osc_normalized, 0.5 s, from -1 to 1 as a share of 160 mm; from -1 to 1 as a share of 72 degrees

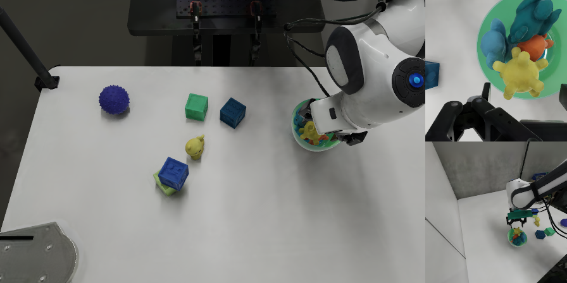R 565 196 130, -31 -8 -95, 49 84 -23, 79. Camera 956 -73 836, -46 1 -89, 2 100 0

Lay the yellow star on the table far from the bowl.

[-0.020, -0.006, -0.073, 0.000, 0.000, 0.000, -0.81]
